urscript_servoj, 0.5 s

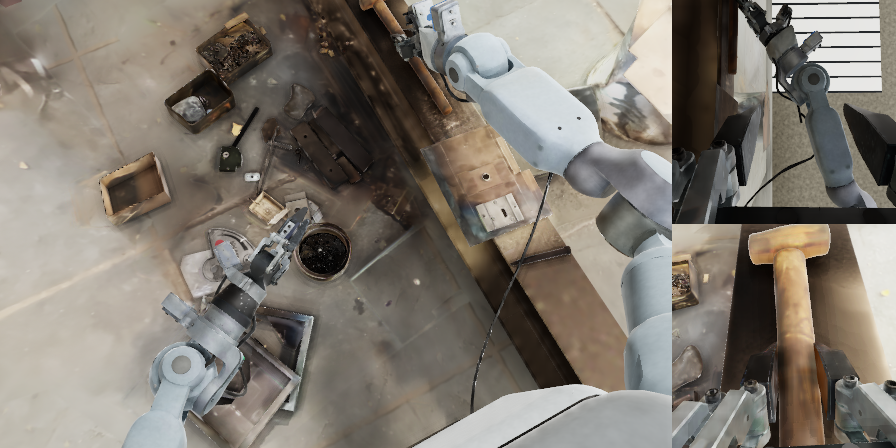R joints -20 53 -14 50 56 -24 2, 752 -412 217, 76 0 -65, -1 -100 -1, 23. L joints 55 -48 14 -97 -118 22 18, 435 -43 357, 45 -89 0, 0 0 100, 55. Camera 146 51 1206, 29 -15 -95, -46 -89 0
servoj([-0.3558, 0.9267, -0.2520, 0.8681, 0.9831, -0.4177, 0.0342]) # right
rq_move(196) # right
servoj([0.9578, -0.8402, 0.2479, -1.7008, -2.0677, 0.3763, 0.3069]) # left
rq_move(117) # left

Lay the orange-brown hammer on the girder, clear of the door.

servoj([-0.3525, 0.9305, -0.2535, 0.8592, 0.9783, -0.4137, 0.0426]) # right
rq_move(167) # right
servoj([0.9557, -0.8384, 0.2502, -1.7008, -2.0691, 0.3745, 0.3080]) # left
rq_move(114) # left
